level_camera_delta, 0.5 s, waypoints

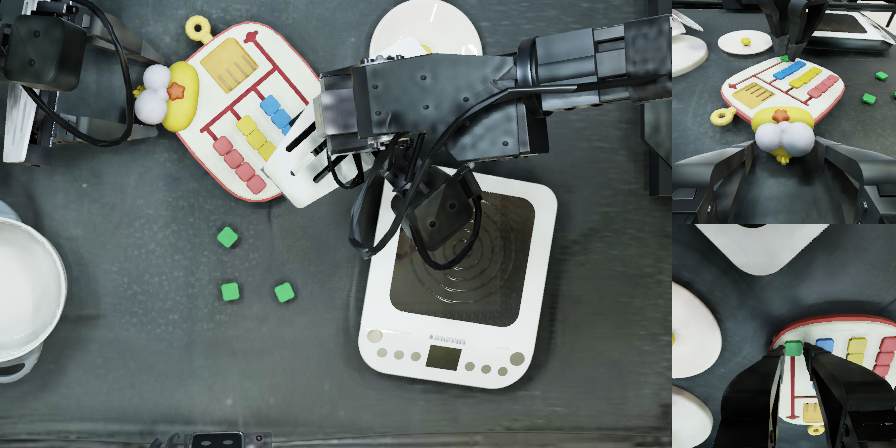R 90 853 81, -5 100 1, -75 -4 -66, 13. L -59 866 105, 87 47 -15, -14 -5 -99, 51. Camera 884, 11 99 0, 99 -11 0

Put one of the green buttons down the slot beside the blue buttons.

R504500495500500500487 L500500499500500500464
